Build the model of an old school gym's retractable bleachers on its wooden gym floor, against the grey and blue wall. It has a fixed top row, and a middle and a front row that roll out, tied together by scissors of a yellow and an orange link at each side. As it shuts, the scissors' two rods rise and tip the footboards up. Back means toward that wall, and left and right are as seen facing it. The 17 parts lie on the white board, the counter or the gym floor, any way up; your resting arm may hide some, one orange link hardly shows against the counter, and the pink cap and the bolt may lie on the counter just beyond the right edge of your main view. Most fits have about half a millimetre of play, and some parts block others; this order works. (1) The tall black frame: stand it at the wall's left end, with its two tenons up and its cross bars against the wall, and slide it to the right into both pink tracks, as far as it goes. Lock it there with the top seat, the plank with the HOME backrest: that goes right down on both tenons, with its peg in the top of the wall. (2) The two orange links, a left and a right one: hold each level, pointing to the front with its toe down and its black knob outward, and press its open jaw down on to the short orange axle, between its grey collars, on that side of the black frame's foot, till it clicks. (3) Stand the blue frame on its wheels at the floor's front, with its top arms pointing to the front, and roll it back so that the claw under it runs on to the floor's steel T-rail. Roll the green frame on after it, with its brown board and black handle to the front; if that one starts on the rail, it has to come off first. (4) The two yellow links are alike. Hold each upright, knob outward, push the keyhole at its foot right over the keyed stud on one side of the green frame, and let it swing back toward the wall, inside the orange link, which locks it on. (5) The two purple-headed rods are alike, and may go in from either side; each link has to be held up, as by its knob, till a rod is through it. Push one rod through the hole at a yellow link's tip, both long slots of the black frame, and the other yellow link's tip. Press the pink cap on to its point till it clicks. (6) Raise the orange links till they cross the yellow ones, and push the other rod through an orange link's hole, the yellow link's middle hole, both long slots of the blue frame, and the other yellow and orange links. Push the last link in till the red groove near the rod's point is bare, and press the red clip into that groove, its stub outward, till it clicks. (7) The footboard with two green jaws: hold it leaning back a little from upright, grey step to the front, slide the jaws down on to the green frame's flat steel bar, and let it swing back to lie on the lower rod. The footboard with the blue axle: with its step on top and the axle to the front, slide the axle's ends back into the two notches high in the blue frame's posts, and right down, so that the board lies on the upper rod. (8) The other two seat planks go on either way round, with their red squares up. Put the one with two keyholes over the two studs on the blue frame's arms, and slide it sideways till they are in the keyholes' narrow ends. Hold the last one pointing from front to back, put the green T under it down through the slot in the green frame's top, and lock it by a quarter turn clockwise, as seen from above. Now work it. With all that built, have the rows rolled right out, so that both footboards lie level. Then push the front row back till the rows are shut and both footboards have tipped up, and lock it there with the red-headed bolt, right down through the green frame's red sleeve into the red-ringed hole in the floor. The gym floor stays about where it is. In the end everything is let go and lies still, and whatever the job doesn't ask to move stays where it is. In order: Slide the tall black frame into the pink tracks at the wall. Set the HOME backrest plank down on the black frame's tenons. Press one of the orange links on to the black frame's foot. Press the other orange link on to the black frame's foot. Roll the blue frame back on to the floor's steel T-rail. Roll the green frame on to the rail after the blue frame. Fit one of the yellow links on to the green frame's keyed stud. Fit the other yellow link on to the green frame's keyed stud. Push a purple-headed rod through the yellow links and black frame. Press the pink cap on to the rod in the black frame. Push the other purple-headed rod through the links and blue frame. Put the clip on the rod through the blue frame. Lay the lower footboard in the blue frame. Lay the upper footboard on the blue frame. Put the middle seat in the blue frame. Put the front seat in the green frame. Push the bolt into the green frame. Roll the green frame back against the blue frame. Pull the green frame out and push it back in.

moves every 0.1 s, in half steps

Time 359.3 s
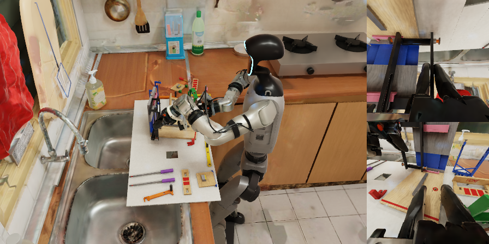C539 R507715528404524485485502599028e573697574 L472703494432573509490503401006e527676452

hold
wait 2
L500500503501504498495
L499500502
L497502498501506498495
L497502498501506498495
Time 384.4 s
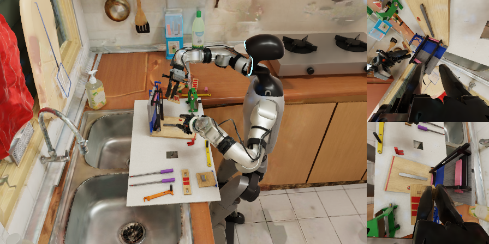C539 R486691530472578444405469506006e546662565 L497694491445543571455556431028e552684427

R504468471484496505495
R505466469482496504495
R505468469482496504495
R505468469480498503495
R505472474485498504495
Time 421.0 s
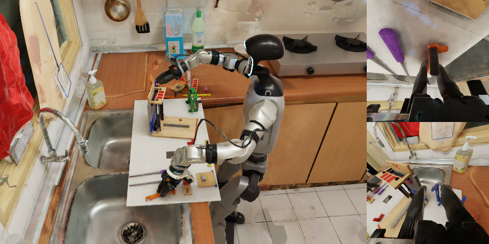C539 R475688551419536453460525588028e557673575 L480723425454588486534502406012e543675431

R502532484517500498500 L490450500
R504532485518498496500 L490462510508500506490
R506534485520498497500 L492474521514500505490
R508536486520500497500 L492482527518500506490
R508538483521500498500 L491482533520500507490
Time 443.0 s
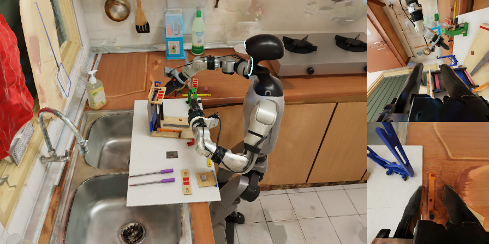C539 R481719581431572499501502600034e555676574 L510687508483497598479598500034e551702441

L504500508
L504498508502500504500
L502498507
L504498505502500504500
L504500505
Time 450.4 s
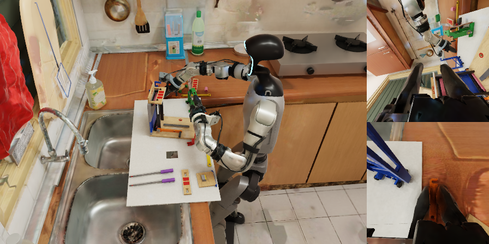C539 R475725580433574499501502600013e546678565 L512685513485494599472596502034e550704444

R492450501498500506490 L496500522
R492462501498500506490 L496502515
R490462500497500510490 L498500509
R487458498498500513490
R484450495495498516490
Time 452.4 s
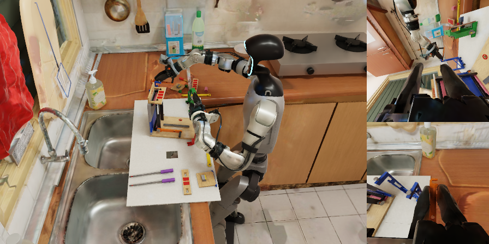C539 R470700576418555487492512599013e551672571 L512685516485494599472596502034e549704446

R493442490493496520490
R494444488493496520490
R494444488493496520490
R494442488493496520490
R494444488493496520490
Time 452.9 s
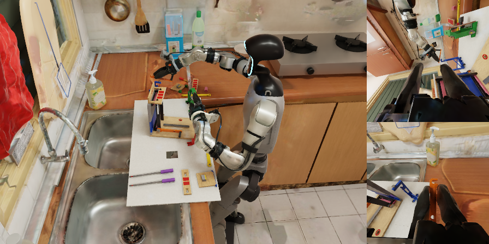C539 R469693573414547482487515598013e553671573 L512685516485494599472596502034e549704446

R495456494495498516490
R498454493495498516490
R499452492494498515490
R500446487491498518490
R501444486493496520490
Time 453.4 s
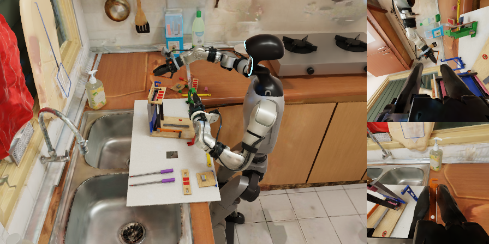C539 R469688570412542478484517597013e554671574 L512685516485494599472596502034e549704446

R501442486493496520490
R501442486493496520490
R500446487491496518490
R502446487491496518490
R505446486490496520490
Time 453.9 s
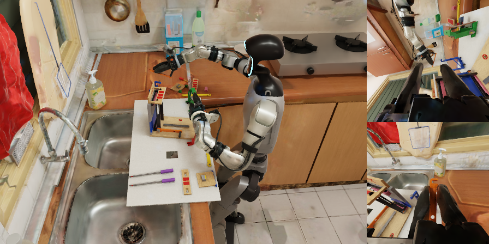C539 R470681566410533473478520596013e556671575 L512685516485494599472596502034e549704446

R508444483492496521490
R508442483492496521490
R506442482490496520490
R506444485491496518490
R505446486491498518490
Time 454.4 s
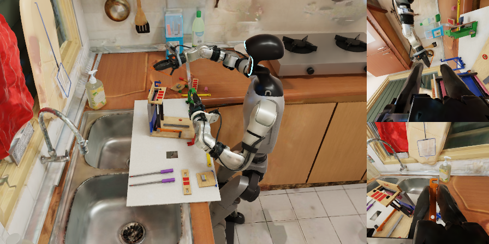C539 R471675561408524467473522594013e558671576 L512685516485494599472596502034e549704446

R510446487491498518490e505510504
R512448484490496520490
R513442482490496520490
R512442481491496518490
R513444482490496520490
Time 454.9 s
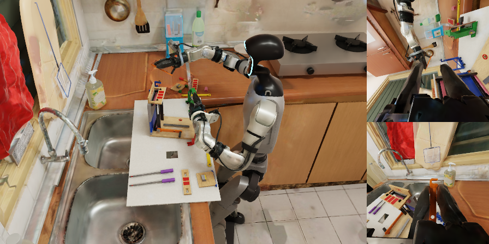C539 R473671557408516464468525591013e558673576 L512685516485494599472596502034e549704446

R515446484488496519490
R514448485491498518490
R515448486490498517490
R516452485488498516490
R519452484487496518490
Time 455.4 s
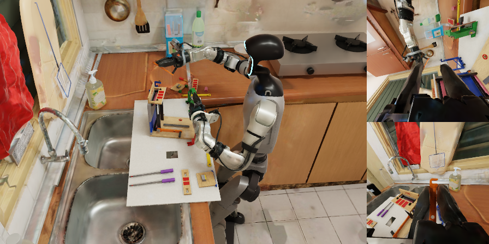C539 R475666552409507459463529588013e560675577 L512685516485494599472596502034e549704446

R519450484487496518490
R519450484487496518490
R519448484487498518490
R517454490488498516490
R520456487486498515490
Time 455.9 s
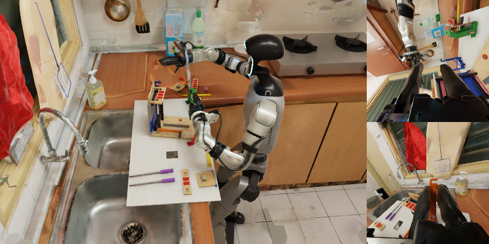C539 R478661547410498456457533584013e561677577 L512685516485494599472596502034e549704446

R521460486485498514490e501524496
R524458481482496514490e498528493
R525458484482498514490
R526456489484500515490
R522462491488498513490
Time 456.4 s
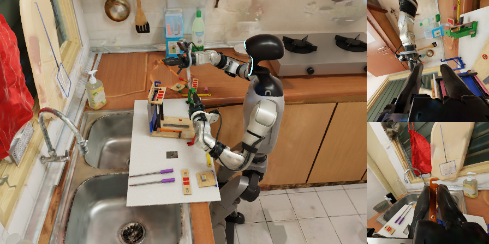C539 R482658541412489453453540579013e561682576 L512685516485494599472596502034e549704446

R523464490483498512490
R526470489478498509490e500530490
R529472484474496508490e498540486
R531470485476496509490
R530476490475498506490
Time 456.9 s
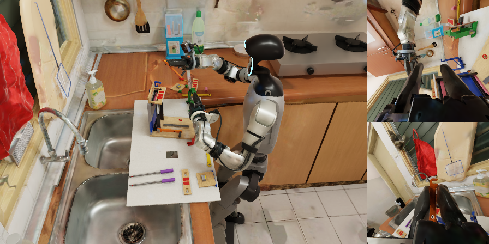C539 R486657537414481452449549571013e561688574 L512685516485494599472596502034e549704446

R530484490472498504490
R530488490469498505490
R529492494469500502490e506548472
R527498498468500499490e507552468
R524502501470500497490
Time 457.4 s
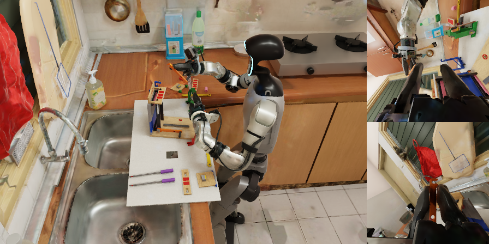C539 R491659532415473455449565556013e562698569 L512685516485494599472596502034e549704446

R520508503472500497490
R520510503472500497490
R519512502474502495490
R515504504480502497490
R513506502480502497490e510528470
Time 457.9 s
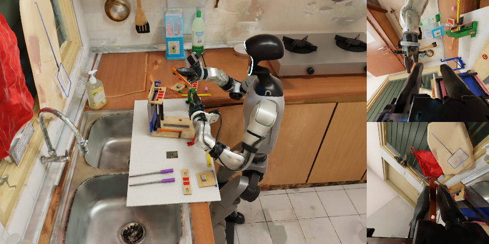C539 R494664531414469460453578541013e566706563 L512685516485494599472596502034e549704446

R513516502479500494490e516532465
R515522504478502493490
R512516507484504495490
R514514505482504497490
R514518505481504496490
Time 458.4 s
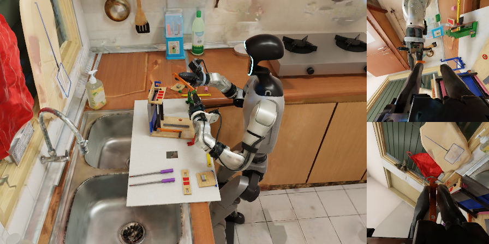C539 R496669530412469464458586529012e570712556 L512685516485494599472596502034e549704446

R514522501479502494490
R514520501480502497490
R514518501482502497490e525520464
R514518501482502497490e523518462
R514514501487502498490
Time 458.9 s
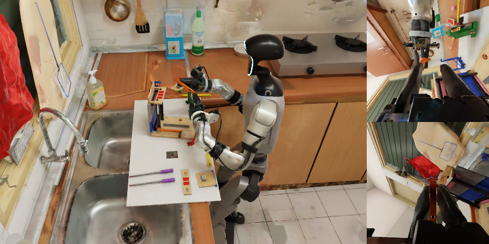C539 R498676530410470470464592514012e576716548 L512685516485494599472596502034e549704446

R513514502488504499490
R513510500488504499490
R511510498488502499490
R510502500492502501490
R510502500492502501490
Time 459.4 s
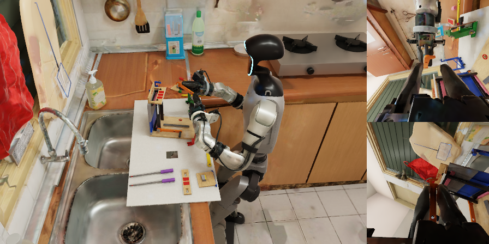C539 R500679530408470474467594508012e580718545 L512685516485494599472596502034e549704446

R510504500493502500490
R511504498493502500490
R511502498493502500490e512504477
R510502500492502501490e512504477
R510502500
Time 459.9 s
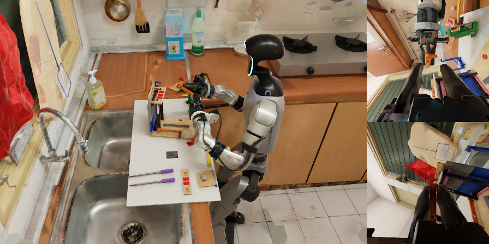C539 R501681529407470476469595503012e582719541 L512685516485494599472596502034e549704446

R509502502497502500490
R507502500
R508500499494502501490
R508500499
R508498499
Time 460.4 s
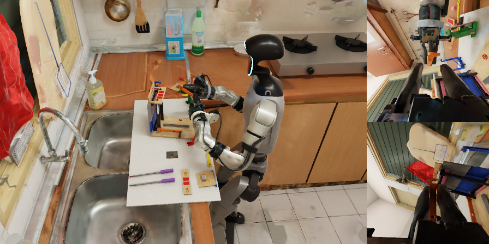C539 R501683530407471478470595501012e584719539 L512685516485494599472596502034e549704446

R508498499496502502490
R508498499
R508498499494502501490
R508498499
R508498499494502501490
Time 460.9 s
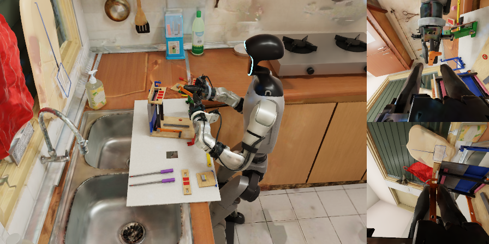C539 R502684530406471480471596499012e585719538 L512685516485494599472596502034e549704446

R508498499e508500483
R508498499
R508498499497500500490
R507496500e506500502 Le500500500
R507494500
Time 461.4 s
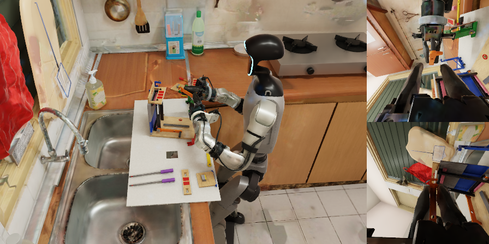C539 R502685530406471481471596497012e586719536 L512685516485494599472596502034e549704446

R506496499
R507494498
R504496498
R503496500
hold
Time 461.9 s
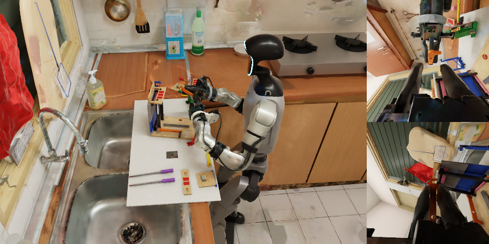C539 R503684529406470481471596497012e586719536 L512685516485494599472596502034e549704446

hold
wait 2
L496500512
L491496526
L490500520
L490504520
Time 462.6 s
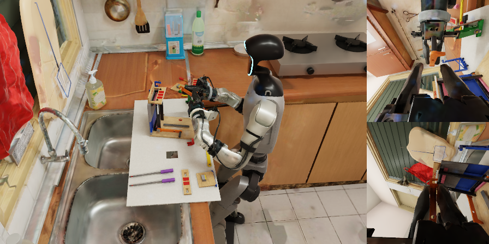C539 R503684529406471481471596496012e586719536 L511684519486493599471596503034e547704448

L493506520
L493502522
L495504514
L493504512
L495504514
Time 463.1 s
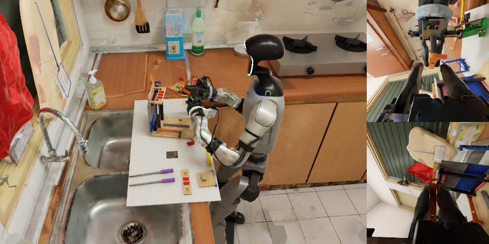C539 R503684529406471481471596496012e586719536 L510685523485494599472596502034e546704451

L495502516
L495502516500498500500
L496502515
L496502509
L498502503
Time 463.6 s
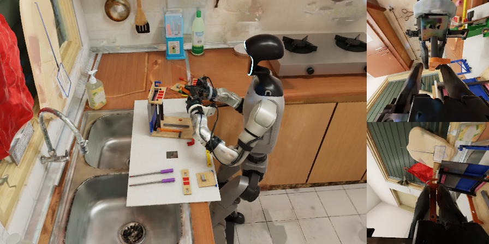C539 R503684529406471481471596496012e586719536 L510684525485493599472596502034e545705453

L499502502
hold
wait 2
L499502502500500500466
L500500500500500500466
L500500500501500498480
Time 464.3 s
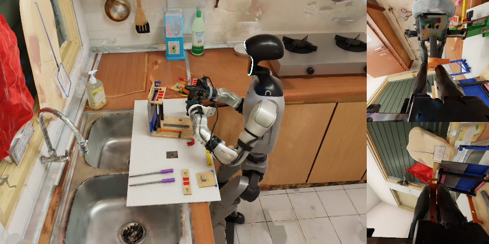C539 R503684529406471481471596496012e586719536 L509685526485494599472596502013e545705453

L500500500500500500488
L500500500500500500488
L500500500500500500488
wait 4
R500500500500500500523
R499500502500500500523
R499500502500500500518
R499502502
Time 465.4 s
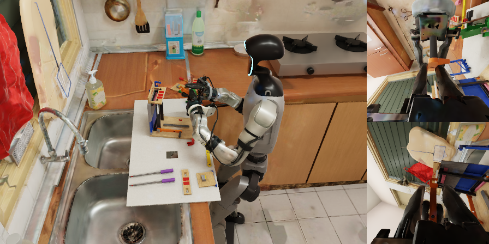C539 R503684529406471481471596496034e586719536 L509685526484494599472596502013e545705453

R498500499
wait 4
R506504502
R515506504
R519506504
R520498503
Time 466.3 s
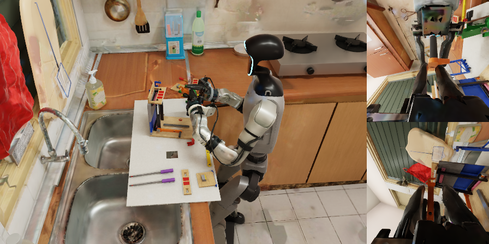C539 R504686530406472481472596497034e588719536 L509685526484494599472596502013e545705453

R519498502
R519498502
R514496501
R513496502
R513496502
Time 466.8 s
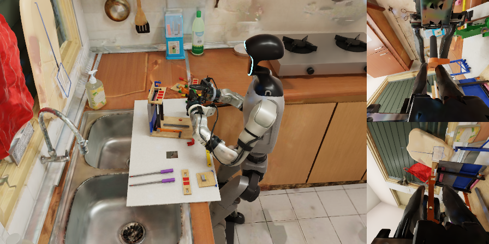C539 R507687531406472481472596497034e592719536 L509685526484494599472596502013e545705453

R513498502
R512498501
R512498501e508498489
R512498501e508498489
R510496500
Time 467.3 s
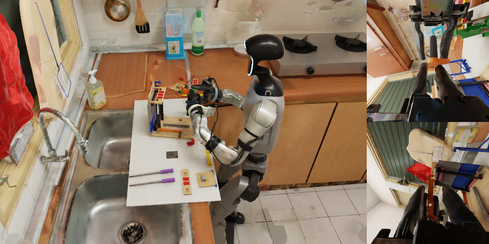C539 R509687531406472481472596497034e594718536 L509685526484494599472596502013e545705453

R510496500
R510496500
R509498502
R510498500
R510496500
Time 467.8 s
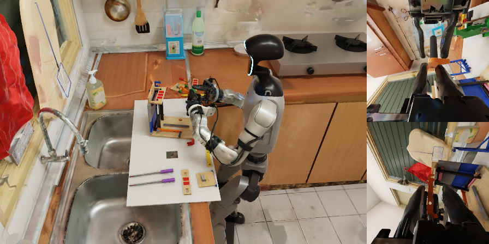C539 R510688531406472481472596497034e595718535 L509685526484494599472596502013e545705453

R509496502
R509496502
R509498502
R510498500
R508498499
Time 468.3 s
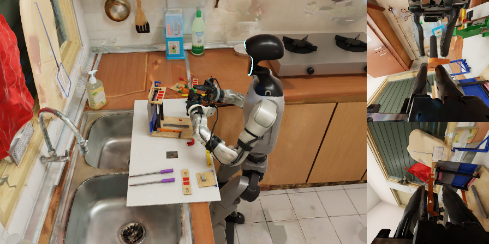C539 R511688531406471481471596497034e596718535 L509685526484494599472596502013e545705453

R507496500
R506496499
R506496499
R503498500
R503496500
R503496500
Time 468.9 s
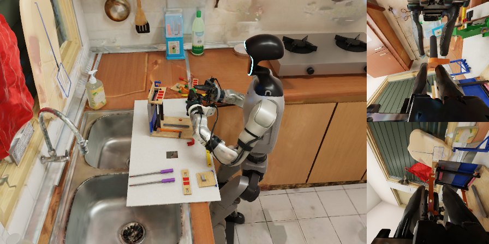C539 R512687531406471481471596496034e597718535 L509685526484494599472596502013e545705453

hold
hold
hold
hold
R498500503508498499500 L490506500499496492490
R496498505517494500500 L478512499498490486490
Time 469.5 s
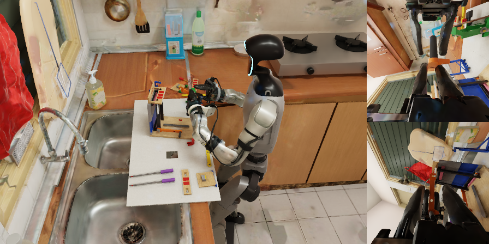C539 R512687531407471479471596499034e597717537 L509685526483494598474596501013e545705453

R495496506523492500500 L470518497497486480490
R495498506517494500500 L475516496496488485490
R494500508517494498500 L477520500496488482490
R493500510518494499500 L476522505496486479490
R492500511523494500500 L472526507495486476490
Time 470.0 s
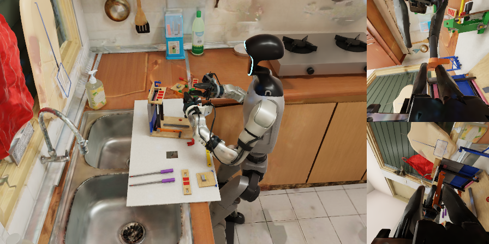C539 R511686532409474468469594512034e594717546 L503689526474500596486599496013e546706455

R494502511518496499500 L479522504496488482490
R493500512518496499500 L481522506496488482490
R492496514520496500500 L480520510494488481490
R491496516524496501500 L477524510494486478490
R492498514517498500500 L481520508496490482490
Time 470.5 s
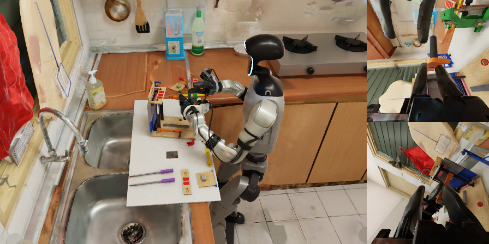C539 R511685533410479461468591525034e591715553 L499693527466507594499600493013e546707458

R491500516518500499500e484494518 L481520508496490482490
R490498517521502498500e480492520 L480522510496488479490
R488498519527500500500 L476524512497486478490
R490500517520502500500 L483518510498490483490
R488500519520502500500 L482520507495488484490
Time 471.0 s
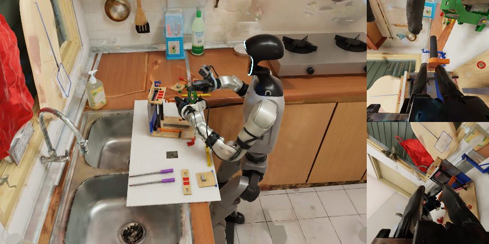C539 R509685535411486456467586539034e588713559 L495697529459514590515599492013e546708462

R487498520523502500500 L481522508494486481490
R485498524527502500500 L477524508494484478490
R485498524528500499500 L477526508495482476490
R484498525531500498500 L475528506496480475490
R485496524526500499500 L479524504497482478490
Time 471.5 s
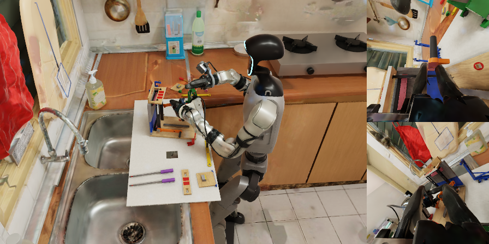C539 R507685538413497451466575556034e584707567 L490702531451524584534594493013e546708467

R483498522528498499500 L480524503496482475490
R482498521532496497500 L480526500497480470490
R480504520539494494500 L481528496498484479490
R480512517537492490500 L486528489497492490490
R478520519537494487500e466466519 L493518492
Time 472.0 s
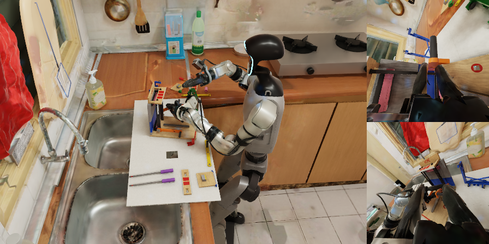C539 R505686539417513446464561570034e580700574 L486707530447532578548588497013e546708470

R476522525534498488500e465472514 L500508497
R481520526527502490500
R481522528524506491500
R478518529526506492500
R475516531526506492500
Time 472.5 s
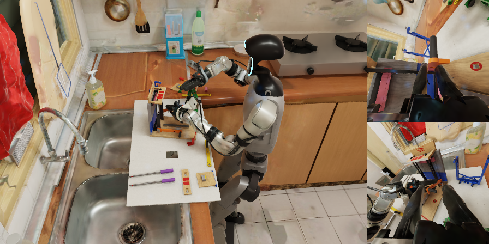C539 R502692542421533448466546582034e573694576 L486708530447533578548587496013e546708470

R475518534526506492500
R475518534524508491500
R475516534523508492500e470486497
R477508530518508496500e474494495
R476506532517510498500
